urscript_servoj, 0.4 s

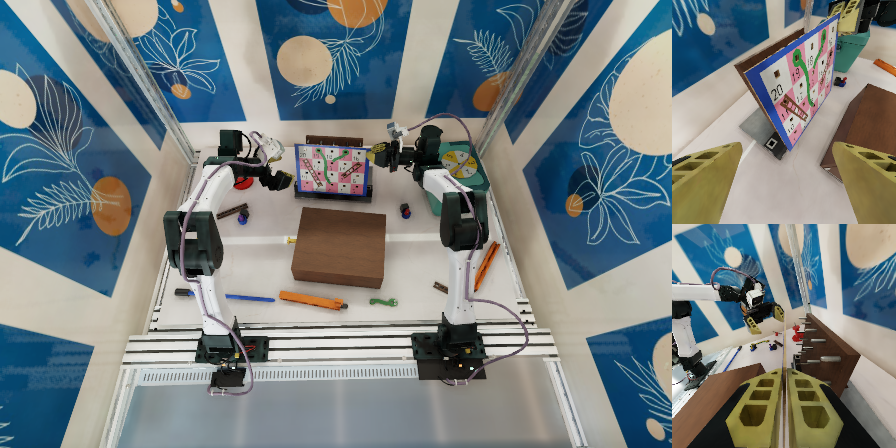R joints 5 133 100 29 -79 14, 530 -101 223, 12 99 -2, 94 -12 -32, 3. L joints -2 116 97 -31 48 40, 504 161 198, 41 -75 -52, -87 -49 3, 89. Camera -146 7 973, 50 0 -87, -2 -100 -1
servoj([0.0818, 2.3223, 1.7376, 0.5137, -1.3778, 0.2449]) # right
rq_move(247) # right
servoj([-0.0314, 2.0284, 1.6985, -0.5350, 0.8386, 0.7039]) # left
rq_move(11) # left

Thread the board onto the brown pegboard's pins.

servoj([0.0803, 2.3271, 1.7398, 0.5088, -1.3621, 0.2644]) # right
rq_move(255) # right
rq_move(7) # left
